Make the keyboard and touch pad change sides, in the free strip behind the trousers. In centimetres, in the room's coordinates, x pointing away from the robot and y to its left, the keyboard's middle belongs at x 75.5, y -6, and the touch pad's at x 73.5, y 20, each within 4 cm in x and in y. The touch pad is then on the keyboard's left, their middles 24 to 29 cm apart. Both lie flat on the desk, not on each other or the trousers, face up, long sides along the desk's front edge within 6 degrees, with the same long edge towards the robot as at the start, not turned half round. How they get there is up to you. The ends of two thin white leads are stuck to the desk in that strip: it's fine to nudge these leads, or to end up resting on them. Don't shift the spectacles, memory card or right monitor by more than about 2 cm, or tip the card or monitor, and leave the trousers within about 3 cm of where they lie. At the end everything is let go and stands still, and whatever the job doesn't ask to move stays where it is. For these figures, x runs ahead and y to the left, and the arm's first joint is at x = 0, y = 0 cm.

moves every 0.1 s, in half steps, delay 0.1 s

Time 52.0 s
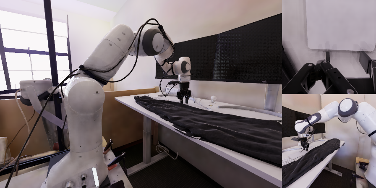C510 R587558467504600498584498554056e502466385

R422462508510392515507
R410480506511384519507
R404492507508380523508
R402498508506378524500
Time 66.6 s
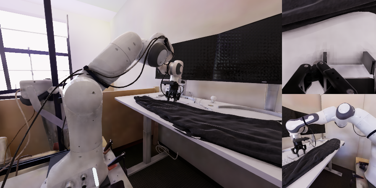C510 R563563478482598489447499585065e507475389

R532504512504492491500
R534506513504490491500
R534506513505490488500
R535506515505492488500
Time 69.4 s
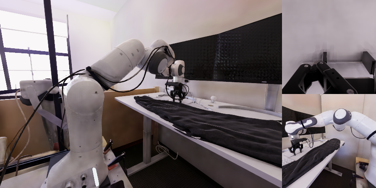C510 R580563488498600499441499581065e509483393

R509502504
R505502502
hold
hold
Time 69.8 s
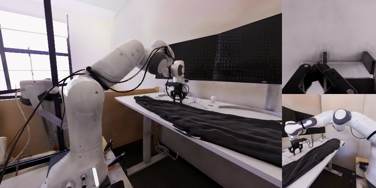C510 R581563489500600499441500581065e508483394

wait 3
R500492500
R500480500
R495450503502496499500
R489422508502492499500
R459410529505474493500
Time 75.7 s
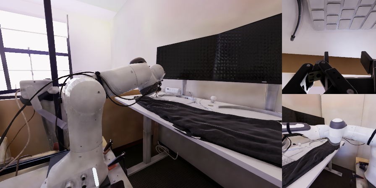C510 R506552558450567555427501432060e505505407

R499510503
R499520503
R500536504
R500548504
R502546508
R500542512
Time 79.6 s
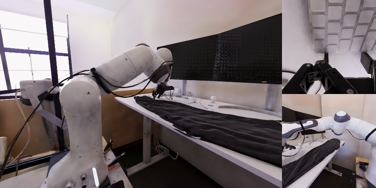C510 R539562525477592532420501440060e513488391

R527504453482496484500
R526502456484496484500
R524502457485496485500
R523502458485496485500
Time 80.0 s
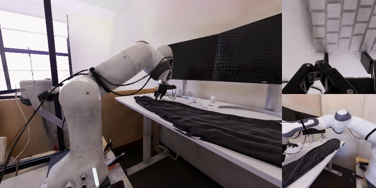C510 R544562518481595526419500441060e512485389

R523502458485496485500
R522502461485494485500
R520502462485494485500
R520502462485494485500
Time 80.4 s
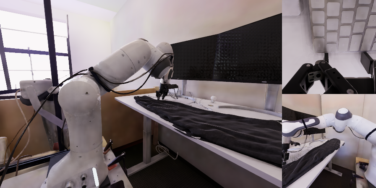C510 R548563512486597520419501441060e512482388

R518502463486494487500
R518502463486494487500
R518502463488494486500
R519502464488492486500
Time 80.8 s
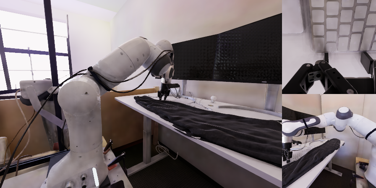C510 R552563506490598515419500441060e512480387

R518502463487492484500
R518502465486492487500
R515502469486492487500
R510502476490492490500
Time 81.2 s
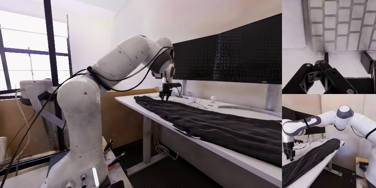C510 R556563501494599510419501441060e511478385

R507500483493490490500
R501500490493490492500
R497500495494490494500
R496500500496490493500
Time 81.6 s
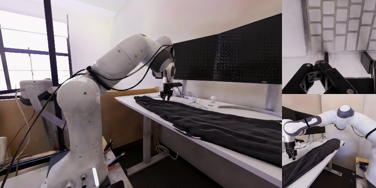C510 R558563498496600507419501441060e511477385

R495500503497490495500
R495500503497492495500
R496498505497492495500
R494500506498492496500
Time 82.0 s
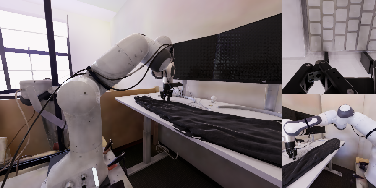C510 R558563497497600506420501440060e511477384

R492500507499494498500
R492500507
R492500507
R494500506
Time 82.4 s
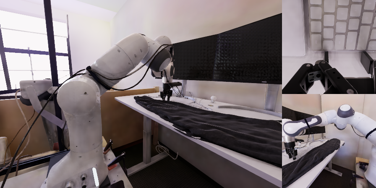C510 R558563497499600505422502438060e511477385

R497500506
R498500505
R498500505
R498500505
R500500504
R500500504
R502500504
R502500504
R502500504
R502500504
R502500504
R502500504
hold
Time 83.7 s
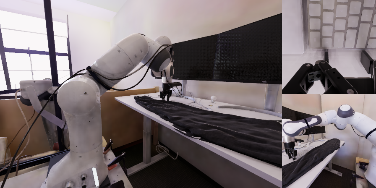C510 R557563497499600505422502438060e511477385

hold
hold
hold
hold
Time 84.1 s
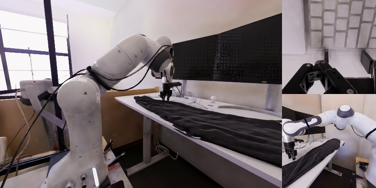C510 R557563498498600505422502438060e511477385

R500500496
R502502492500498500500
R506502481
R512502471500494500500
R515502460500492500500
R517502452500490500500
R519502447499490498500
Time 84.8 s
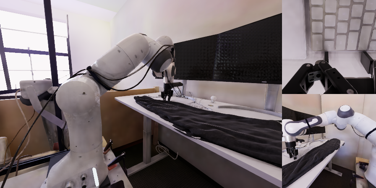C510 R560563495497600506422502437060e512477383

R520502441499488498500
R519502439498488496500
R518502438497488495500
R519500435497488495500
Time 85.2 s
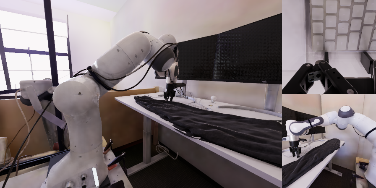C510 R563563490496600506424501435060e514476379

R520500437499488494500
R523500437499488494500
R525500436499490494500
R526500438499492494500
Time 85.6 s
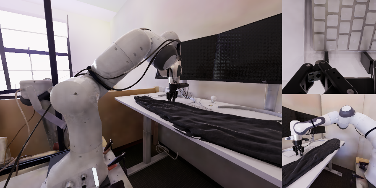C510 R567563483495600506427501432060e515475374

R527500440499494494500
R528500444499494494500
R528500444497496495500
R530498447
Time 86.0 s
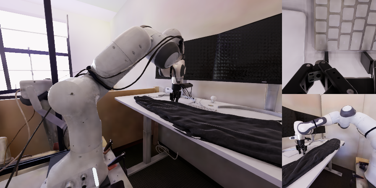C510 R572563477496600506428501431060e516473370

R530498447498498496500
R531498449498500496500
R533498448
R535498451498504496500
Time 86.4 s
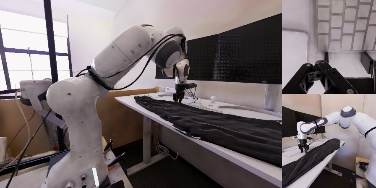C510 R577563471496600506427501431060e517473367

R535498456498506496500
R540498460498508496500
R543498463497510495500
R546498463497510495500
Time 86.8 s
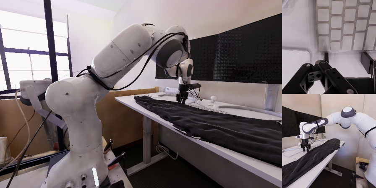C510 R583563466496600506425501434060e517473365

R547498465498512496500
R543498470498512496500
R539500472499512498500
R531500478499510498500
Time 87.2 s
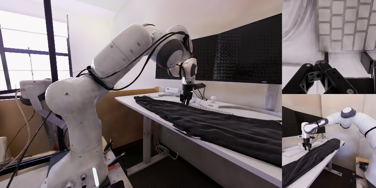C510 R589563462498600506422502438060e518474364

R525500484499508498500
R517502489497506499500
R510502493
R506502494
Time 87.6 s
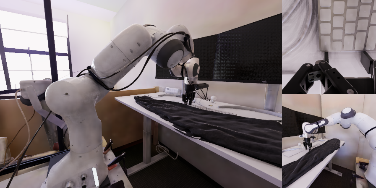C510 R592562460498600506420503440060e518474364

R503502494
R502502495
R502502495
hold
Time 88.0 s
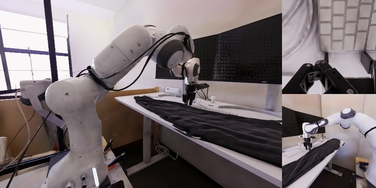C510 R593563460498600506420502440060e518475364

hold
hold
R498498496
R498498496
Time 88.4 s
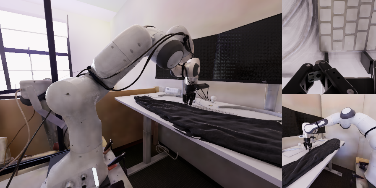C510 R593563460498600505419502441060e518475365

R498498496
R498498496
R498498496
R498498496
R498498496
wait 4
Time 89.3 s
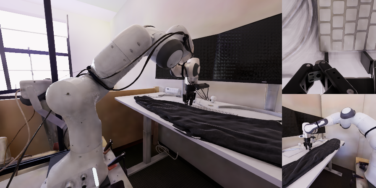C510 R593563460499600505419502441060e518474365

hold
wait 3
R501490502
R501478502
R500450509504508503500
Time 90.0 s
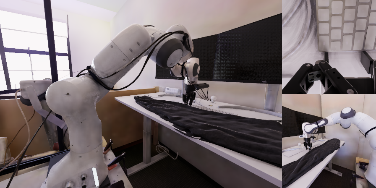C510 R593562459499600504419502441060e518474365

R499424514505514502500
R498416538511540508500
R499416560516562509500
R498438581523580513509
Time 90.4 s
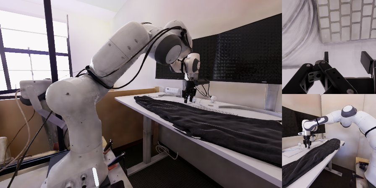C510 R592553462499600509413503451060e516471365

R499460594526590511509
R502480604532596508512
R505492606531600503505
R504500603531602499509
